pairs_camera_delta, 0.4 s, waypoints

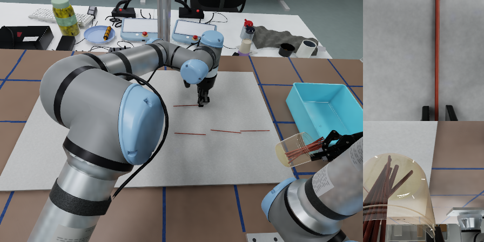R 398 107 641, -90 31 31, 6 79 -61, 4. L 84 -79 944, -7 61 79, -11 -79 60, 18. Camera 711, 7 -61 -79

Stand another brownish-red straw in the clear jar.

R: position x=+0 y=+0 z=+0 rotation rx=+0.0 ry=+0.1 rz=+0.1 grip=-4 | L: position x=+1 y=+1 z=+1 rotation rx=-0.1 ry=+0.0 rz=+0.0 grip=-2
